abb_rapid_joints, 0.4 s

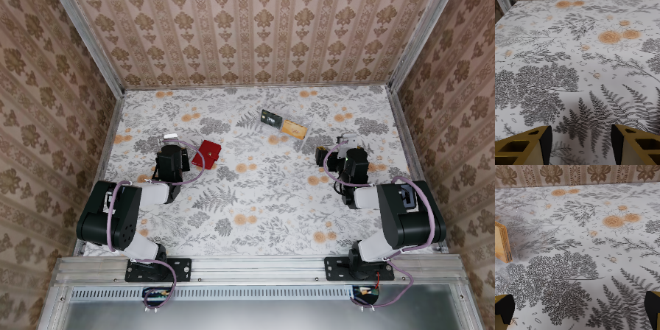R joints 5 88 21 44 1 4, 379 -278 82, 92 5 -39, 4 -100 -4, 94. L joints -12 89 28 30 -23 -7, 384 290 73, 85 22 -48, 20 -98 -9, 43. Camera -166 -1 954, 49 3 -87, 0 -100 -3
T_ROB_R: MoveAbsJ [4.7,87.6,20.7,44.1,1.5,3.7], vmax, fine, tool0;
T_ROB_R: g_MoveTo 93.8;
T_ROB_L: MoveAbsJ [-12.0,88.7,27.9,29.8,-23.1,-7.4], vmax, fine, tool0;
T_ROB_L: g_MoveTo 42.6;

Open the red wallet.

T_ROB_L: MoveAbsJ [-24.7,94.6,52.9,-12.6,-46.2,-43.8], vmax, fine, tool0;
T_ROB_L: g_MoveTo 42.2;
